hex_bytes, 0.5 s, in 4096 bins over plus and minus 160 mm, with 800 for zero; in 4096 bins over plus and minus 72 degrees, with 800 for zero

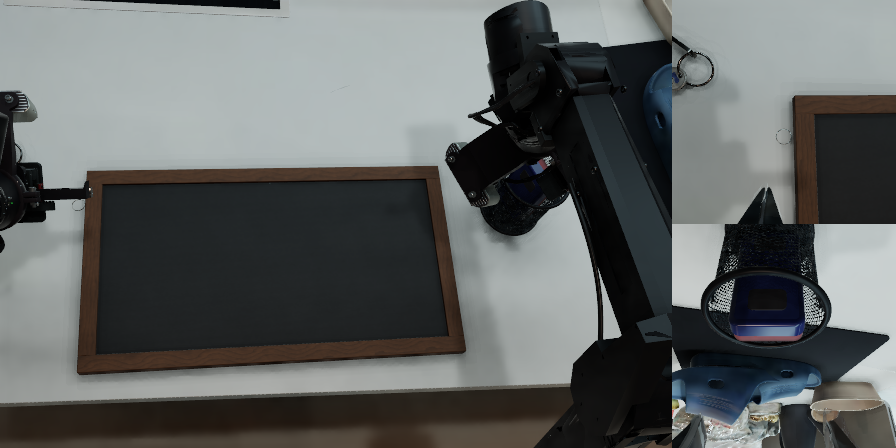R 338 684 400, 49 84 25, -44 -1 90, 60. L -230 742 338, 7 84 54, 99 -12 4, 0. Camera 869, 12 91 39, 99 -14 0

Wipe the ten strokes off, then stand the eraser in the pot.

8048007FD800800800528800800800800800800FFF
